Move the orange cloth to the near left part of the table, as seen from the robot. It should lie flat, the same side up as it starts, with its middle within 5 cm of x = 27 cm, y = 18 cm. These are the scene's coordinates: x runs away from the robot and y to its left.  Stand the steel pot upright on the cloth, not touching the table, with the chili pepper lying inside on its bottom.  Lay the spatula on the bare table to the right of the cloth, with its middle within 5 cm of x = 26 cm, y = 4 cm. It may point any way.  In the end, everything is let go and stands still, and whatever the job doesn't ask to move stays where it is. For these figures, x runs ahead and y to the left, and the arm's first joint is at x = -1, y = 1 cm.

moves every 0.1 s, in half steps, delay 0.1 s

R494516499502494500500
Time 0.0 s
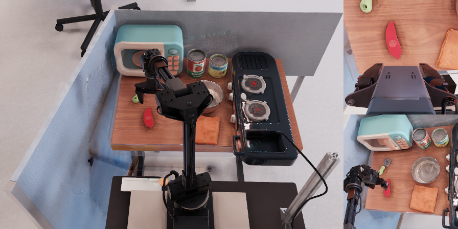C552 R489700415498600491400498507056

R486530502504488501500
R482564501510468501492
R477592497514448498492
R481580493508458497495
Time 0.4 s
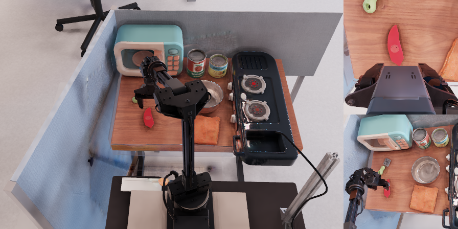C552 R487709415498600496400497494051

R485554494504474497500
R492524501504488499500
R494508501502494500500
R497500505
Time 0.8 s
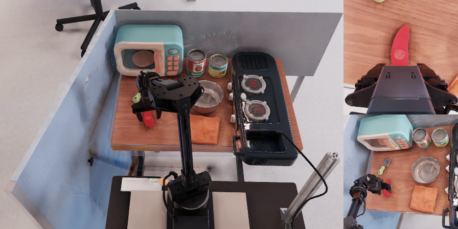C552 R485718414499600498402499479049

R497500505
R497500505
R497500505
hold
hold
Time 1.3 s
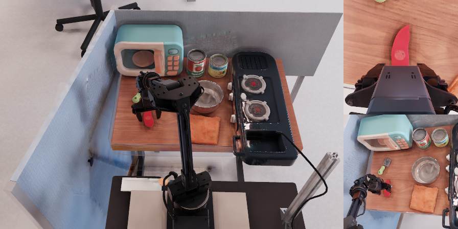C552 R485718414499600498402499478049

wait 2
R498514500
R498530502502500500500
R498534500
R500528498
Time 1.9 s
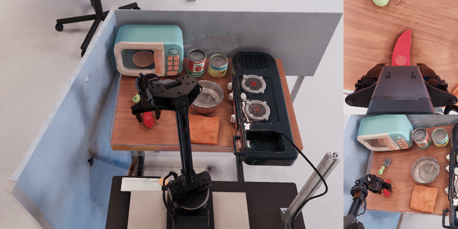C552 R484721415499600500403499477049

R500518498500500498490
R502510500500502498490
R500506498498500500464
R500502498498502500469
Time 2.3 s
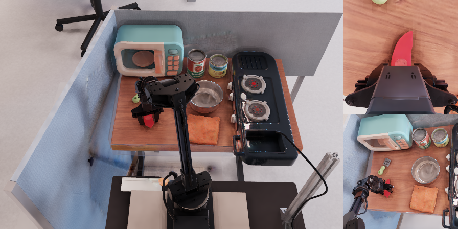C552 R484725415500600500403500476034

R500500500500502500482
R502502498500502500483
R500500500500502500483
R500488500
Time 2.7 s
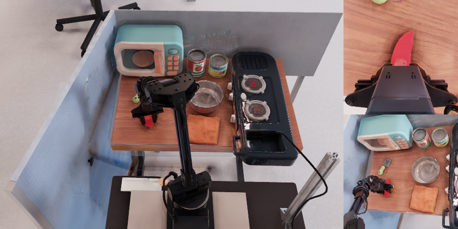C552 R484725415500600500403500476027

R502476498
R500456498
R500440498
R498454502
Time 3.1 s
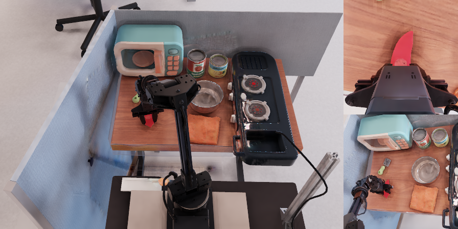C552 R484721414500600498403500477027

R498478502
R500492500
R502494498
R500494498
R502496498
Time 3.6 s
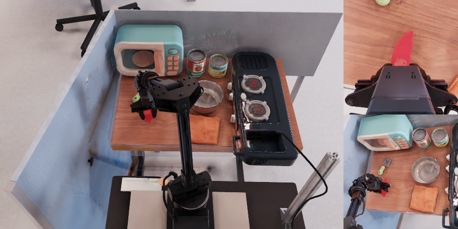C552 R484718414500600499403500477027

R500496500
R500496500
hold
hold
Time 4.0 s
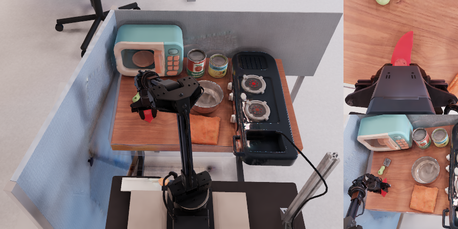C552 R484717414500600499403500477027

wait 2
R517500504
R533498507
R566482521
R594468533
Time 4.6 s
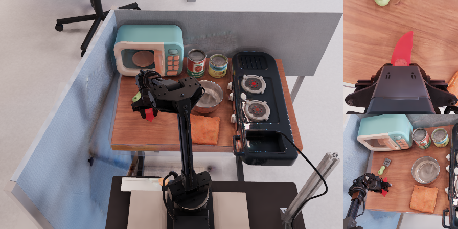C552 R487716415500600499403500474027

R616460548
R623456557502506502490
R628466561502506502490
R629480558500508500490
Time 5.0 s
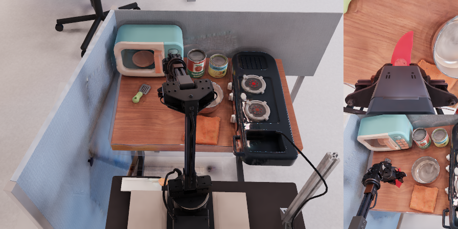C552 R507707425500600500404500473027

R607514541498508500490
R587542528498506500490
R554570513
R533586507
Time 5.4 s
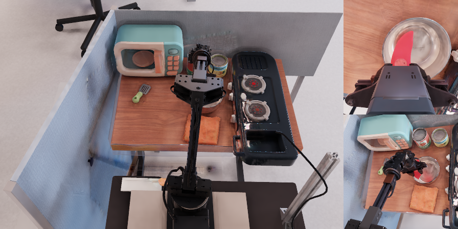C552 R525709432500600500403500475027

R516570502
R506550497
R504524499498502502515
R506512499500502502515
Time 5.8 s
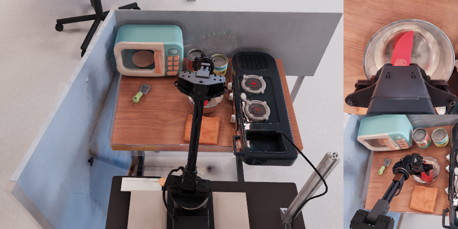C552 R528720433500600500403500476028

R504508499500500502512
R504508499
R504508499
R504506499
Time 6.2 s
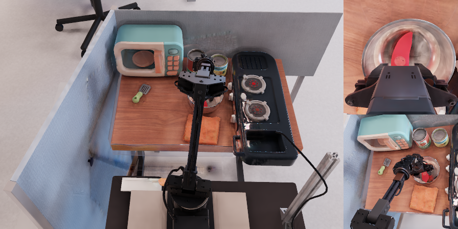C552 R528720433500600500403500475041

R504506499
R502504500
hold
hold
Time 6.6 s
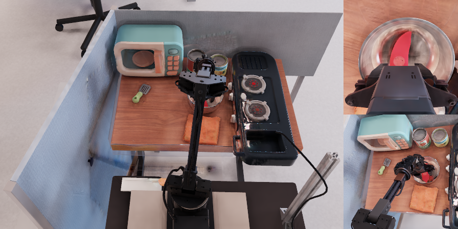C552 R529721433500600500403500475041

hold
R500486500
R500470500
R503446493500514500500
R506426485500528500500
R491428465502534500500
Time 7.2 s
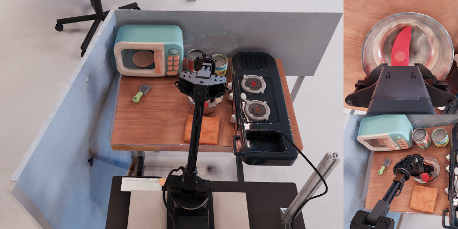C552 R529717431500600498402499481041

R474444445502532500500
R454478416500534500500
R441504399500536500500
R438532418502518500500
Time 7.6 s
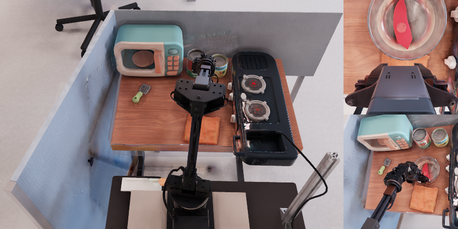C552 R525710418499600498400500510041

R443546439502504500500
R463544467
R480532487
R492514499
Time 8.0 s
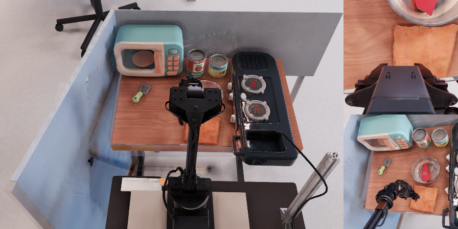C552 R517717408500600499401500515041

R494506499
R494502499
R494500501
R494500501
R494498501
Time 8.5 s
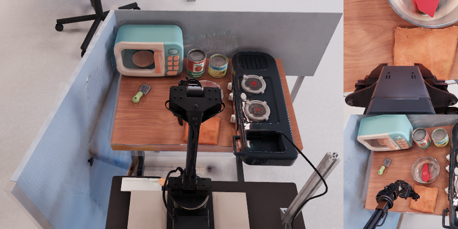C552 R516718408500600500401500515041

R496500501
hold
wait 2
R498514500
R498530500
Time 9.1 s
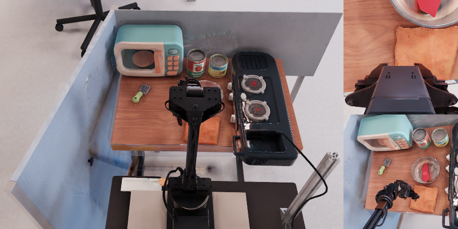C552 R516719408500600500401500515041

R499532496
R499526496
R500516498
R500510498
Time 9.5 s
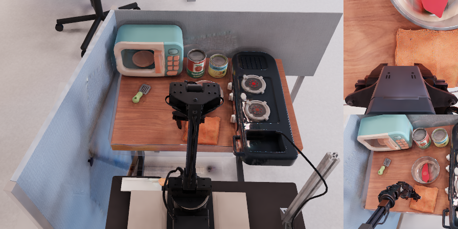C552 R516724408500600500401500515041

R500504498500498500460
R500502498500498500460
R500500500500500500473
R500500500500500500492
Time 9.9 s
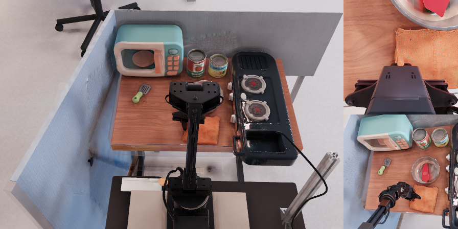C552 R516725408500600500401500515009

R500500500500500500492
R500500498500500500492
R500492500
R500482500
R496460501
R492442499
R491448505
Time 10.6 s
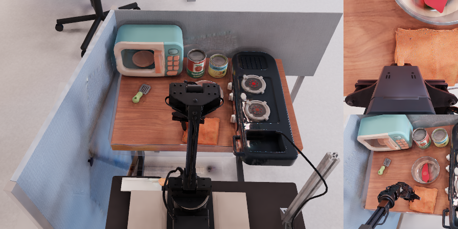C552 R515722407500600498401500515009

R491462507
R496480503
R500488502
R502494500
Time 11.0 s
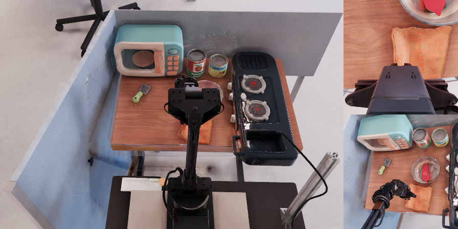C552 R513716408499600499401499515009

R502494500
R502494500
R502494500
R500496500
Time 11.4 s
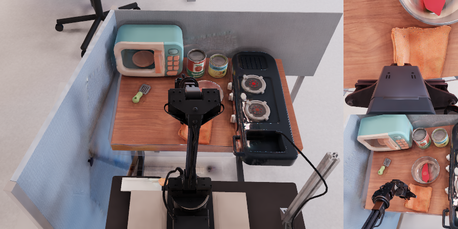C552 R513716408499600499401499515009

hold
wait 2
R486500502
R472500504
R436502507500496500492
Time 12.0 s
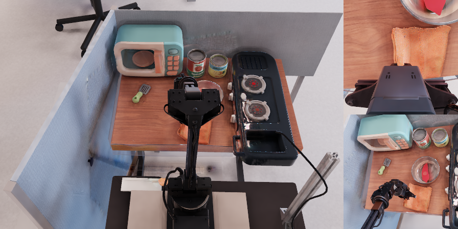C552 R512715408499600500401499516009

R408504509498494498492
R387504512498490498492
R380508509498488498492
R378512509498488498492
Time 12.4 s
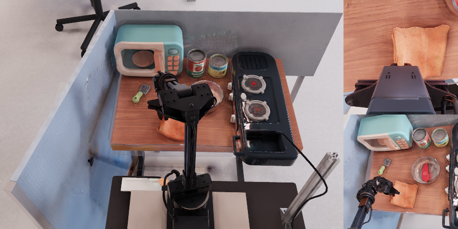C552 R494714411499600501401499516009

R380516509498488498492
R394534507498490498492
R408550505498494498492
R439546500
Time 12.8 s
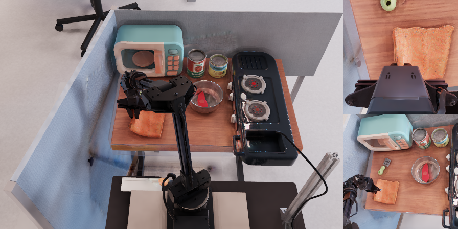C552 R472717414499600500401499512009

R464534499
R482518503502498500514
R493510505502498500514
R498506502502498500511
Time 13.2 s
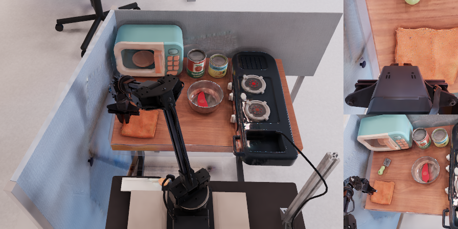C552 R466722413500600498401501511015

R501506504
R500506502
R500506502
R500506502
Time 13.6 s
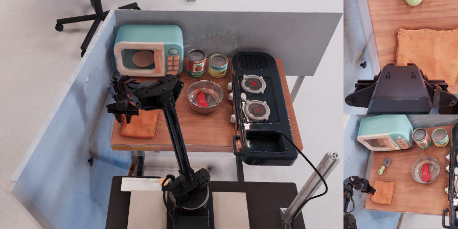C552 R465722414500600499401500511021

hold
hold
hold
hold
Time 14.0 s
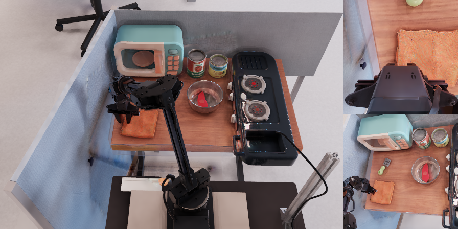C552 R466723414500600499401500510021

R500484500
R500470498
R525462547500528502521
R550456594500554502521
R555478619502558502512
R557508617498556500500
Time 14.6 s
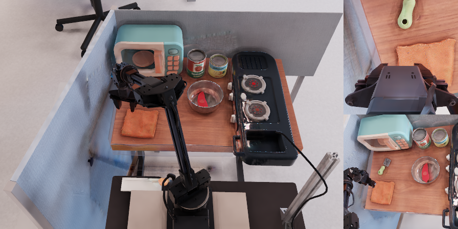C552 R468715425498600502404498529041

R535526578494532499500
R519524550496512499500
R509510521
R505504505
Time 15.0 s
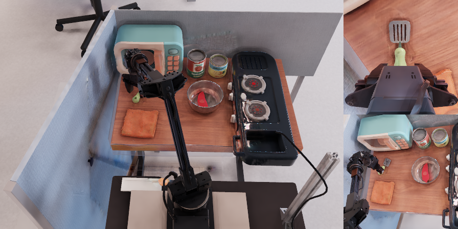C552 R474719440499600501412499547041

R506498497
R506498499
R508498499
R506498499
R506498499
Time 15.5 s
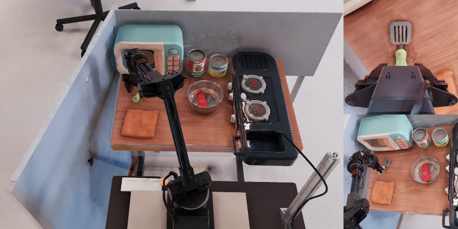C552 R474719440499600500412499547041

hold
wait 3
R500516500
R500534502
R500536502
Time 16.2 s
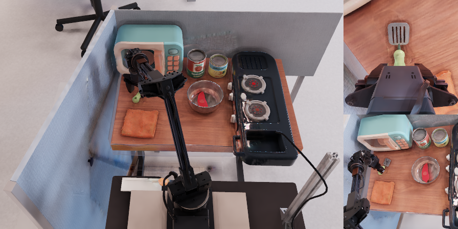C552 R474720440500600500412500548041

R502534502
R500522502502502500490
R498514502502500500490
R498508502500500502471
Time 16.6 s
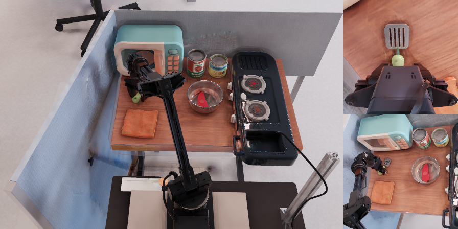C552 R475725440500600499412501548035

R500504502502500502476
R500504502502500502487
R498504502502500500488
R498504502502500500488
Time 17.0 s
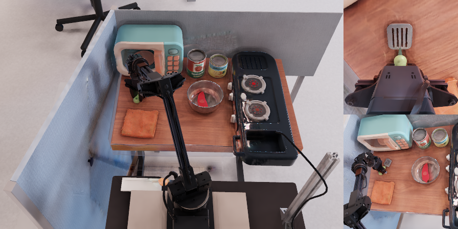C552 R475725440500600499412501548021

R500502500500500502488
R498490500
R500478500
R500456500
R500440500
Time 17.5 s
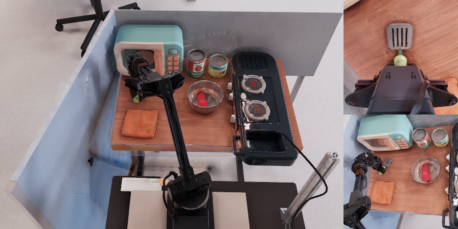C552 R475725440500600499412501548021

R500450500
R499472504
R500490500
R500492500
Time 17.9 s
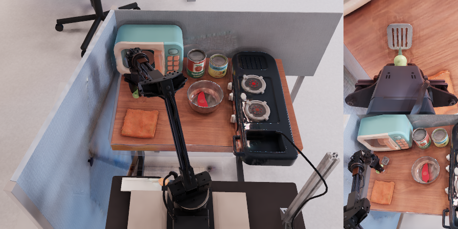C552 R475719440500600499412500548021

R500492500
R500492498
R500494500
R500496500
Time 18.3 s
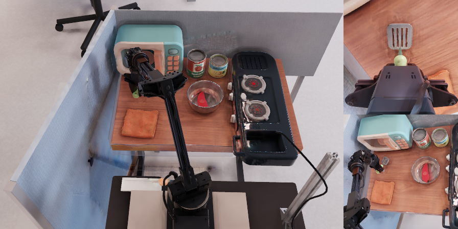C552 R475719440500600498412501548021

R500496500
hold
hold
hold
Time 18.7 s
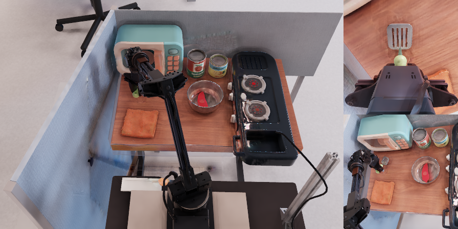C552 R475718440500600499412501548021

hold
R513496490500494500490
R526494482500486500490
R557494462502464500490
R582498448502444500490
R592502438502432500490
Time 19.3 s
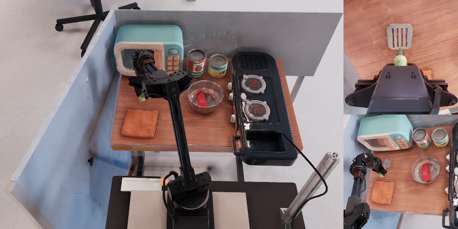C552 R482717434501600497404501528021

R592506438502424502490
R589514431502420502490
R587518427502422502490
R576524425502434500490
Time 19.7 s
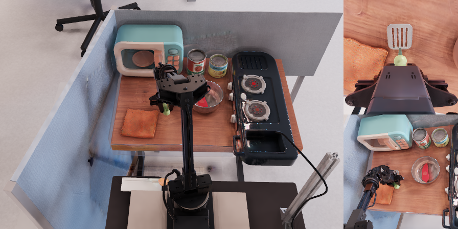C552 R500719420500600497405499469021

R565530428502446500490
R540530452502466500490
R521530477502484500490
R505518495502494500519
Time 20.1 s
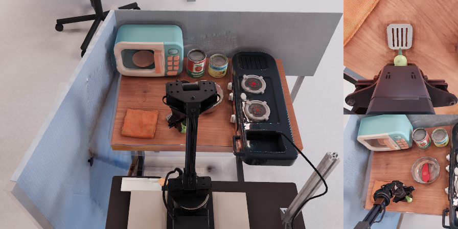C552 R511724408500600498421499438021

R502510498500498500519
R500506500500500500515
R500506500
R498504500
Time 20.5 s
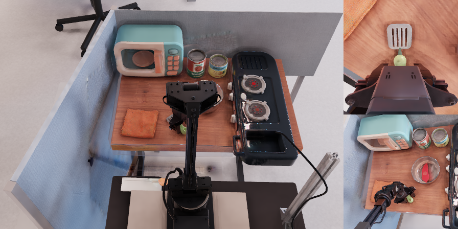C552 R511725408500600499422500437039

R500504500
hold
hold
hold
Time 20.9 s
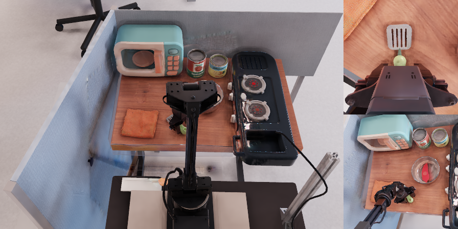C552 R511725409500600499422500437039

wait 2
R500486500
R500470500
R486448516502496500500
R472428532506490497500
R493434551511482492500
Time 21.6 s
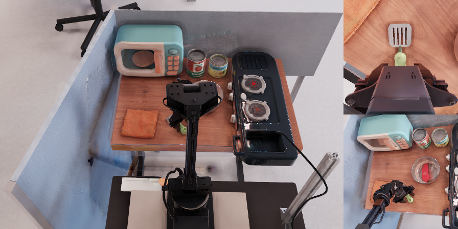C552 R510720410500600498422499437039

R518450558513474490500
R552470555510474488500
R574484552510478486500
R565502531505488491500
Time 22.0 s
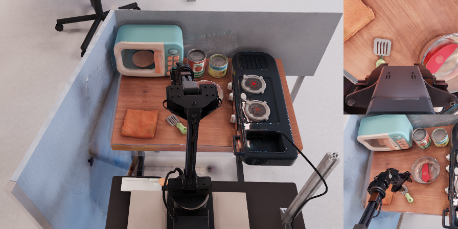C552 R514711421505599509435510425039

R543514516
R519510507
R507502505
hold
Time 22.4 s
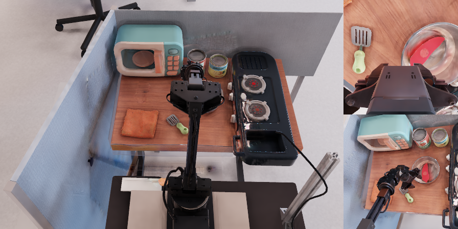C552 R522713423507599509437511423039

R501496504
R501496504
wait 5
R502520500
R502538502
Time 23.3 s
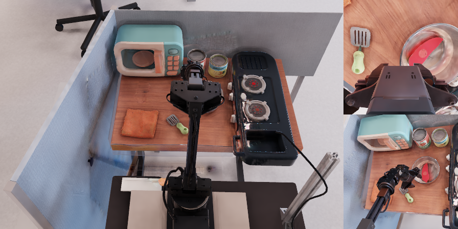C552 R522713424507599510438512423039

R502542500
R501536496
R504524497498500498482
R503516495498500498482
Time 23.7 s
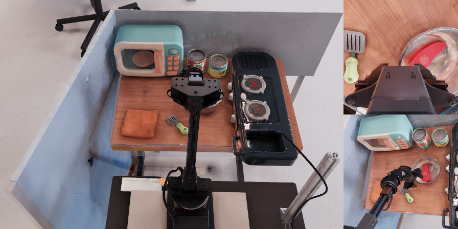C552 R522719425508599511438513422036

R501510496500500500467
R501504496500502500477
R501502496498502500490
R501504496498502500493
